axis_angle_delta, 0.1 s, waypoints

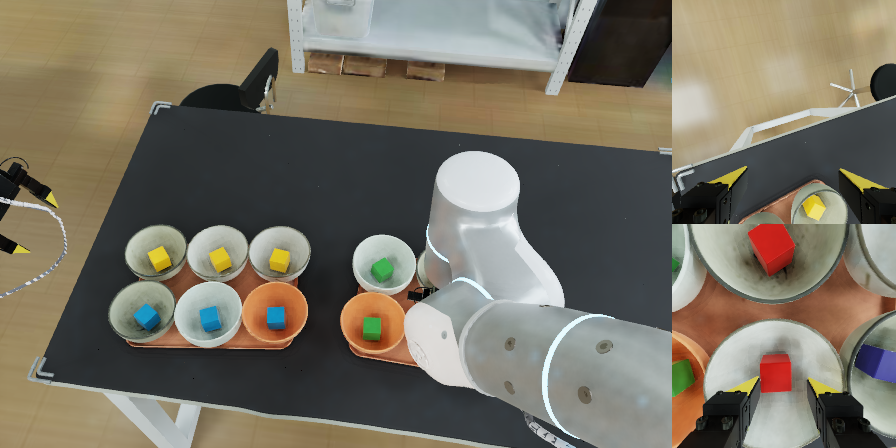R 503 -142 59, -2 -1 -100, -9 -100 2, 40. L 562 553 174, 25 -7 -97, 93 -25 26, 84. Camera 89 -15 940, 57 7 -82, 13 -99 0

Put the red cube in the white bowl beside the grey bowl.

right position: 0.9 -1.9 6.3; rotation: 0.61 -0.79 0.12 1.6; gripper: 8.0
left position: 0.0 0.0 0.0; rotation: -0.05 -0.92 -0.40 0.1; gripper: 8.4
